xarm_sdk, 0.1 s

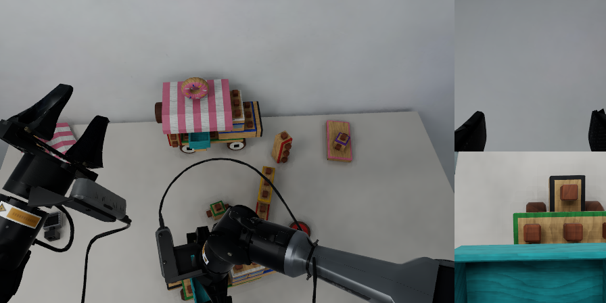R 160 56 126, -6 26 -96, 98 21 0, 95. L 307 189 455, 89 -42 20, 7 -31 -95, 65. Camera 14 15 800, 54 -3 -84, -5 -100 0
right.set_servo_cartesian([160.5, 56.2, 125.7, -179.9, -15.7, 102.2])
right.set_gripper_position(814)
left.set_servo_cartesian([306.6, 189.3, 454.7, -78.0, -14.1, -118.0])
left.set_gripper_position(556)

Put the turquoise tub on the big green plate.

right.set_servo_cartesian([160.1, 55.5, 123.0, -180.2, -14.6, 102.2])
right.set_gripper_position(467)
left.set_servo_cartesian([306.5, 189.3, 454.8, -78.0, -14.1, -118.0])
left.set_gripper_position(564)
